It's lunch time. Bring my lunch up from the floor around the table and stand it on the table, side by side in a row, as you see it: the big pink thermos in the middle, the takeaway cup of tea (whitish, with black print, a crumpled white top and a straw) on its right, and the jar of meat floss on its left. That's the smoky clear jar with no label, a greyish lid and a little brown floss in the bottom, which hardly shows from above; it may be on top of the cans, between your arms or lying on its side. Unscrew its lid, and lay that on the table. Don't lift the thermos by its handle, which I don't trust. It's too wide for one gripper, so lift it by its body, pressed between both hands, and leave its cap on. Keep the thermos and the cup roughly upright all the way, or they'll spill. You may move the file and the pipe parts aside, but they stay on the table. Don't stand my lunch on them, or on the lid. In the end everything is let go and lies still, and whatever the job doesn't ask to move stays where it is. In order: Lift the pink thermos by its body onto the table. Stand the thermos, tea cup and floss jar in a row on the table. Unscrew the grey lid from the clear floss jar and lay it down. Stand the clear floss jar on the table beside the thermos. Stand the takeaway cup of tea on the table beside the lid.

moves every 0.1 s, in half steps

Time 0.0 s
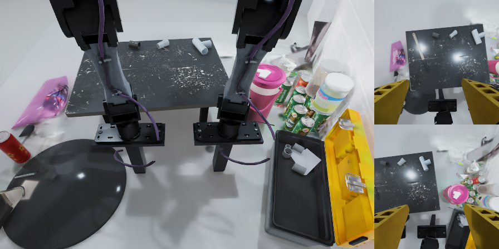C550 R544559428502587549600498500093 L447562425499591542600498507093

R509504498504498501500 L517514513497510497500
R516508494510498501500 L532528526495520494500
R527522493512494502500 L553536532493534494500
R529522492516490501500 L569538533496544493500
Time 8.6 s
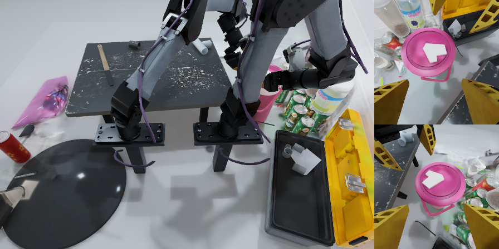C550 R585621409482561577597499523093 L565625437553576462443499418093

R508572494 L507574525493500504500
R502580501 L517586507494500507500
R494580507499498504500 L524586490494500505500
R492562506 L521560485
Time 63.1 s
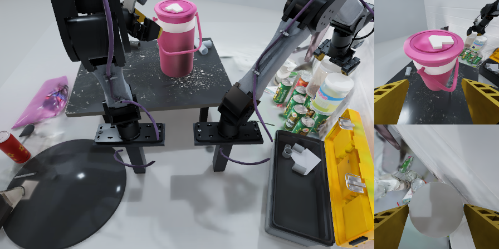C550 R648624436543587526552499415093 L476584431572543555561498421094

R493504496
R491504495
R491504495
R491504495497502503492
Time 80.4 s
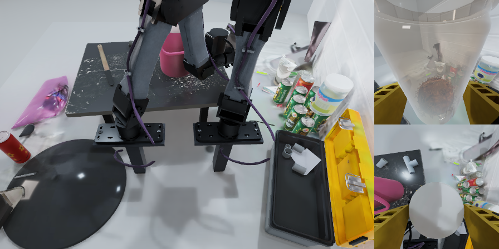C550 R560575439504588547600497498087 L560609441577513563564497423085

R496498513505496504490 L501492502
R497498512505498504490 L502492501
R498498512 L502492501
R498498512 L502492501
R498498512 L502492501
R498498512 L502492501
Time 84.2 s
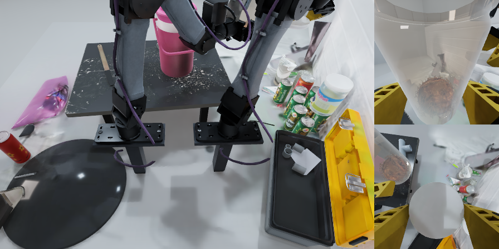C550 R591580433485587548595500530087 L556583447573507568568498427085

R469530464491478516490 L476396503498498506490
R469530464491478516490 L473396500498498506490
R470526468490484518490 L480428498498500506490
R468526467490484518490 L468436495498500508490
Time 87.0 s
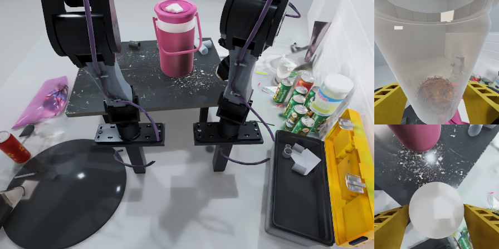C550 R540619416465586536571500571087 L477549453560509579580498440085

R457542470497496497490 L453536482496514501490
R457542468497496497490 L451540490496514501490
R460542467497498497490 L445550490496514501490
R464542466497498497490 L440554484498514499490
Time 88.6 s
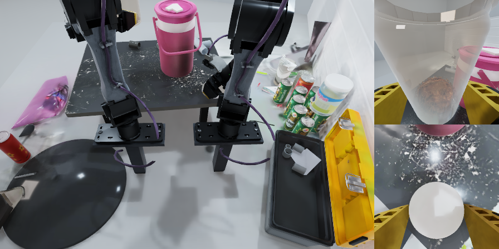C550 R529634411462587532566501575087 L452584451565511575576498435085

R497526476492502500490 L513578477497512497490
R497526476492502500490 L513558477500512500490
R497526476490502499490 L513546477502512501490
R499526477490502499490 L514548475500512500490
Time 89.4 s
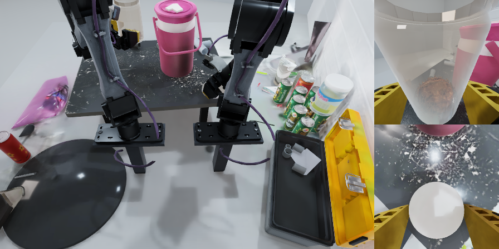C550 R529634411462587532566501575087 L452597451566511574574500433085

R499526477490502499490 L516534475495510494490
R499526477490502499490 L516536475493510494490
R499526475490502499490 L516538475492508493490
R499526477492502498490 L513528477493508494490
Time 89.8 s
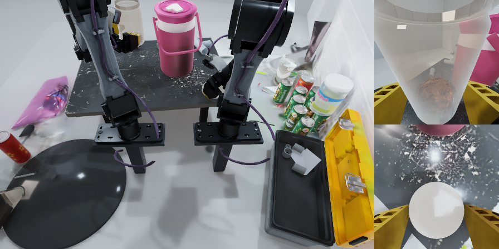C550 R529634411462587532566501575087 L452600450567511574574501433085

R499526477492502498490 L513524477493508494490
R499526475490502499490 L513520477493508494490
R499526475490502499490 L513520477492508493490
R499526477490502499490 L513520477492508493490
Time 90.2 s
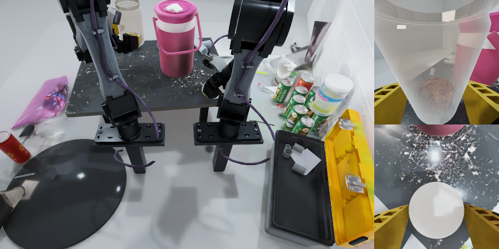C550 R529634411462587532566501575087 L452600450567511574574502433085

R499526477490502499490 L513520477490508493490
R499526475490502499490 L513520477490508491490
R499526477492502498490 L513520477490508491490
R499526477492502498490 L513520477490508491490
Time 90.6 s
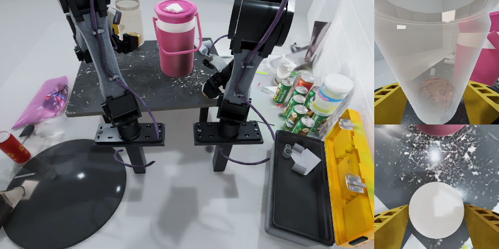C550 R529634411462587532566501575087 L452600450567511574574504433085

R499526475490502499490 L513522477488508490490
R499526475490502499490 L513522477488508490490
R499526477490502499490 L513524477488508490490
R499526477490502499490 L513522477488508490490
R499526477490502499514 L519552472488510490490
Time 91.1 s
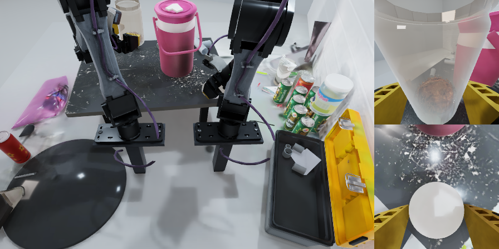C550 R529634411462587532566501575087 L452600450567510574574504433085

R499526477492502498507 L522582469486512490490
R499524477492502498505 L525598466486512490490
R500500500500500500500 L500500500500500500490
R500500500 L500500500500500500490
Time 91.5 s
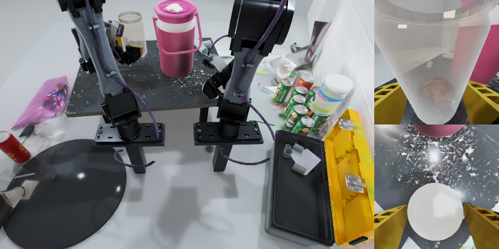C550 R529635412462586533566500575092 L453611449568512573573497432085

L499486502
R499500496 L504504495
R499500496 L506508493493502496490
R497500495 L506508493493502494490
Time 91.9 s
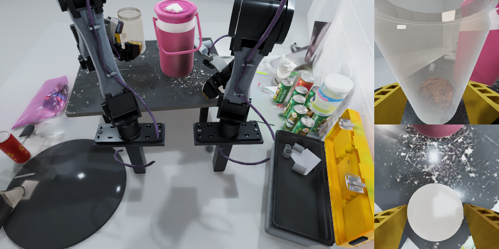C550 R529635412462586534566499575092 L452608450566511574574503433085

R498498493 L507508492493504494490
R498498493 L507508492493504494490
R500500494 L507512492490504493490
R498498493 L507512490490504493490
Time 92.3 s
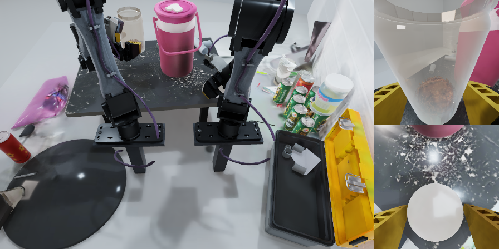C550 R529635412462586534566499575092 L452607450566511574574504433085

R498498493 L507512492490504493490
R499486496498500499500 L513526485488506490490
R501472498 L517540478486508490490
R501460498 L523554471484510489490
R500452492 L527560466484512489490
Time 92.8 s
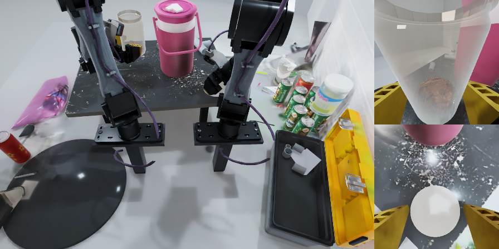C550 R530631415463585537566496575092 L452611450566512574574501433085

R497450480 L531562459486514490490
R493452473491500502500 L535564458489516488490
R508464479487510502500 L533554460491516489490
R525478487484518504500 L532540462492516491490
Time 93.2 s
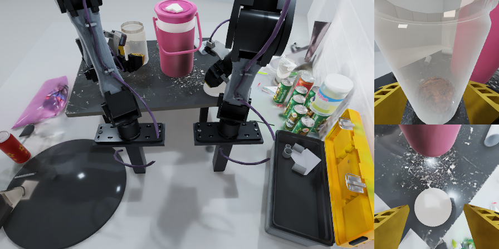C550 R531623417464585539567494574092 L454620448568513572573497432085

R537488494482526505500 L529526465494516492490
R545494497479530506500 L529526465494516492490
R549494510482530505500 L529530465492516491490
R557492525487532502500 L529530465490514491490
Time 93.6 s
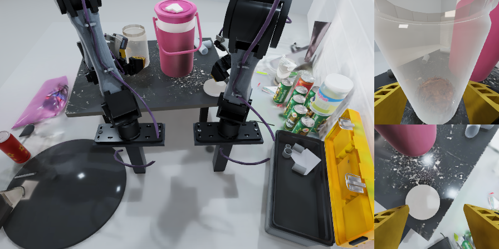C550 R539622421468585541577498564092 L455622447570513571572498430085

R563490535492534500500 L529528467490514491490
R546494522492526500500 L529524467491514489490
R551500526494528498500 L526520470491512489490
R559506534494532498500 L523514471491510489490
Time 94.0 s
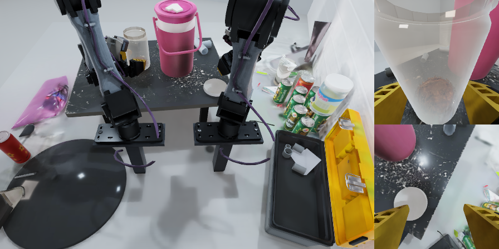C550 R546621426472586543584500554092 L455623446570513570571498430085

R570508544492536498500 L521510473491510489490
R577510550495538496500 L518510474489510488490
R580512553495538496500 L520510475489510488490
R583516552495540496500 L519510477489510488490
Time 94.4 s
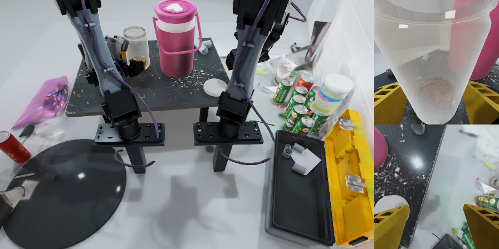C550 R557623435479587545592502539092 L455623446570512570571500430085

R561510535495530496500 L519510477487510488490
R561510533497530495500 L518508476489510488490
R566512536497532497500 L517508478489510488490
R580518547497536497500 L516506480489508488490
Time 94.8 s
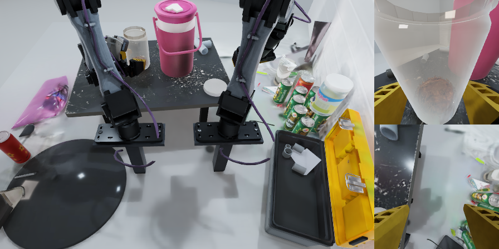C550 R566626441486587547596501526092 L455623446570512570571500430085

R563514533497530497500 L517506478489510488490
R562514531497530495500 L517508478489510488490
R567514535497532497500 L517508478489510488490
R580520547497538497500 L519508479489510488490
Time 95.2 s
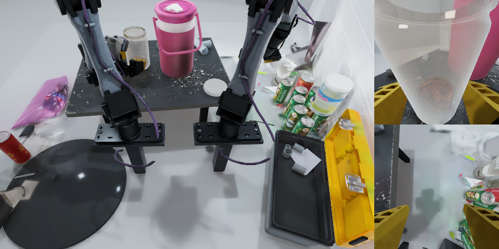C550 R573628447491587548599501516092 L455623446570512570571500430085

R564516531495530496500 L517508478489510488490
R562516529497532495500 L517508478489510488490
R567518533497534495500 L517508478489510488490
R584524542497538495500 L517508478489510488490
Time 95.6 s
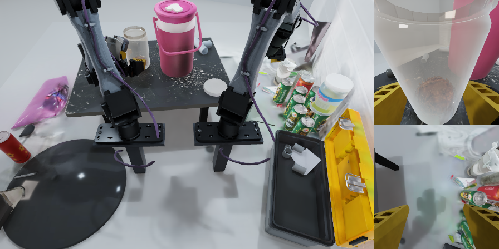C550 R583631455499587549600501500092 L455623446570512570571500429085

R589528543497542495500 L516508480489510488490
R590528541497544495500 L516508482488508490490
R586526540497544495500 L513508483488506490490
R588528541499544496500 L510506486490504493490
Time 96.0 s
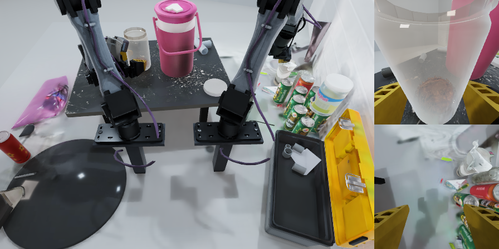C550 R594635464509587548599500483092 L456623445572512568569496428085

R589530539499544496500 L510504488493504494490
R588530535499544496500 L510502488493504494490
R588532535499544496500 L510502488495504496490
R588532535500546494500 L510502488495504496490
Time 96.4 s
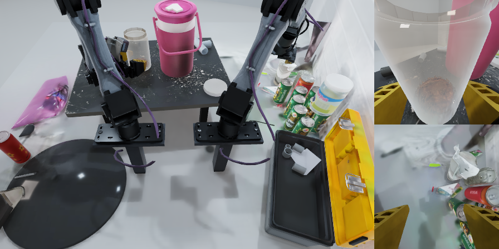C550 R606640472517586547594500466092 L456624445572512568569495428085

R583532529500544494500 L510502488495504496490
R581538522497546495500 L510500488495504496490
R577540515495544496500 L507500490497504497490
R567538505494540498500 L507498490
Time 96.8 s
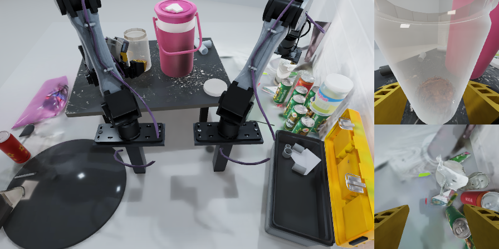C550 R616644479527585546587499450092 L457624445572513568569494428085

R557534496492536500500 L509498490
R549532490492532500500 L507498490
R543530488492530500500 L507498490
R536530484492526500500 L507498490
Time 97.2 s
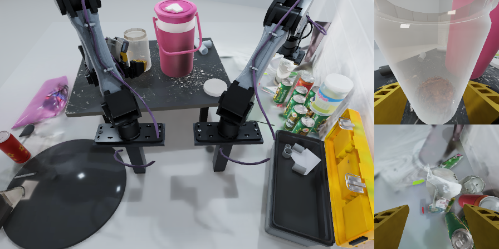C550 R622646482532584544581500441092 L457624445572513568569494428085

R531528480492524500500 L507498490
R527526479490520499500 L509498490
R520518483492514500500 L507498492
R513510485492510498500 L506496493
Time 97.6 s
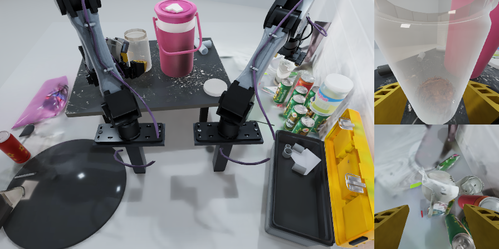C550 R625648483535583543577500436092 L457624445573513567568493427085

R506506487492508498500 L504496495
R504504487494506498500 L504496495
R504506487494506498500 L504496495
R506506487492506498500 L504494495
R506506487492506498500 L504494495
R506506487492506498500 L504496495
R506506485494506498500 L504494495
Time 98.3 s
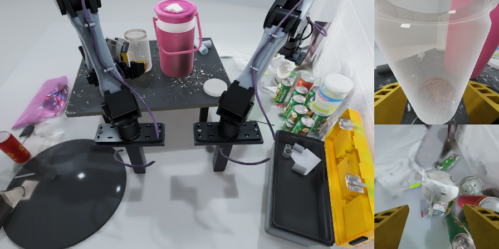C550 R625648483535583543577500436092 L457625444573513567568493427085

R506506485492506498500 L504494495
R504506487494506498500 L504494495
R503506488494506498500 L503494497
R503506488494506498500 L503494497
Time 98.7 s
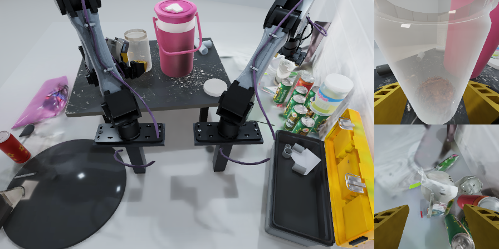C550 R625648483536583542576500435092 L457624444573513567568493427085

R503506488494504498500 L503496497
R503506488494504500500 L503498497
R504506487494504500500 L503498497
R503506488494504500500 L503498497
R503504490494504498500 L503498497
R503504490494504498500 L502498499
R503504490494504498500
R503504488496504499500
R503504488496504499500
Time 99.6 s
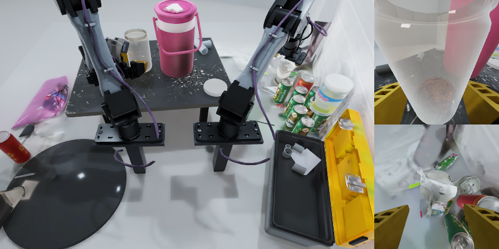C550 R625648482536583542576499435092 L457624444573513567568493427085

R503504490
R503504490
R500504492
R500504492
R500504492
R503504490
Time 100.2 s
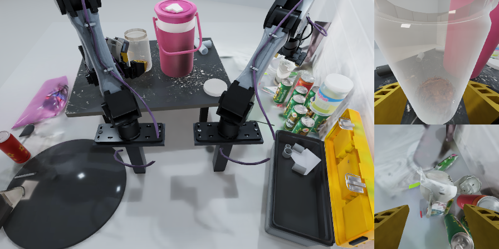C550 R626648482536583541576499435092 L457624444573512567568493427085

R509524490493506502500 L498500499500498500505
R514544489489508503500 L498498501
R525562495491508503500 L497498503
R526572495491508503500 L496498505
